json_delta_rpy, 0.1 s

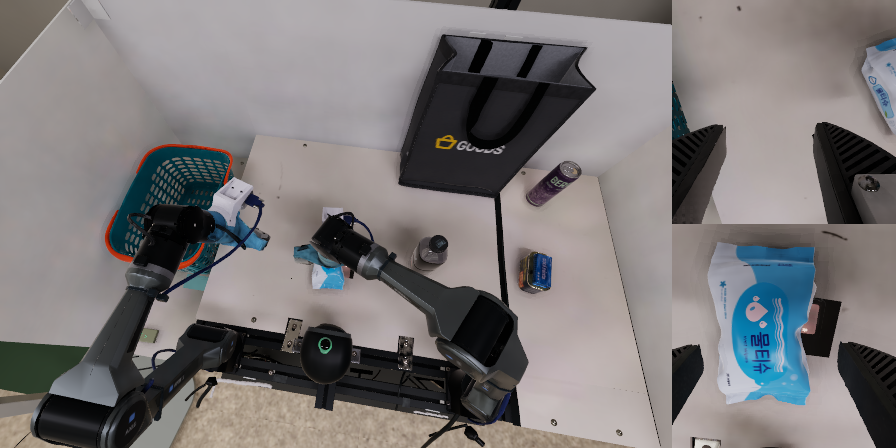R 229 61 221, 15 5 -99, 14 -99 -3, 93. L 244 256 302, 37 -13 -92, -32 -95 0, 58. Camera 1 15 947, 41 7 -91, 16 -99 0

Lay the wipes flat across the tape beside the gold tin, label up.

{"right": {"position": {"x": 2.2, "y": 3.0, "z": -3.3}, "rotation": {"roll": -0.1, "pitch": 0.1, "yaw": -0.9}, "grip": 1.00}, "left": {"grip": 0.62}}
